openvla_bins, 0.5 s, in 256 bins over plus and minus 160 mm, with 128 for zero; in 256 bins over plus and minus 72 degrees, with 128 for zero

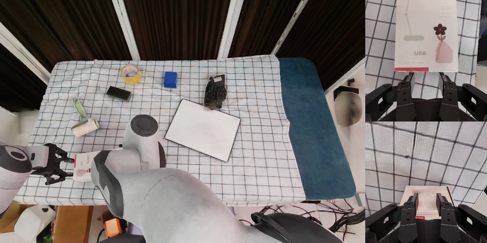R -202 146 782, -32 42 85, 15 91 -39, 30. L -434 179 769, 34 32 88, 14 91 -39, 40. Camera 857, -1 -40 -92

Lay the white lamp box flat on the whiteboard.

188 103 114 128 131 135 91 187 91 120 128 131 135 120
